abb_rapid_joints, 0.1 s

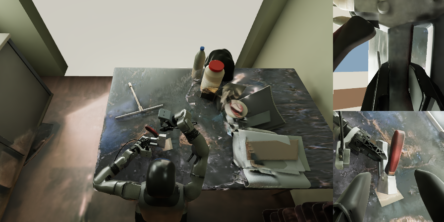R joints -127 -39 62 37 38 60 84, 321 16 230, 9 67 -74, 99 -14 -1, 49. L joints -24 70 -25 -30 13 9 -16, 314 88 65, 73 -62 -30, -36 3 -93, 17. Camera -165 3 1080, 57 -1 -82, 2 -100 3
T_ROB_R: MoveAbsJ [-126.5,-39.3,62.0,36.7,38.2,59.9,84.3], vmax, fine, tool0;
T_ROB_R: g_MoveTo 48.8;
T_ROB_L: MoveAbsJ [-24.4,70.4,-25.2,-30.4,12.8,9.0,-16.1], vmax, fine, tool0;
T_ROB_L: g_MoveTo 17.5;

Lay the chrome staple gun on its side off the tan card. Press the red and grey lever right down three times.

T_ROB_R: g_MoveTo 49.4;
T_ROB_L: MoveAbsJ [-26.4,75.0,-17.5,-33.9,-1.3,14.0,-25.3], vmax, fine, tool0;
T_ROB_L: g_MoveTo 2.7;
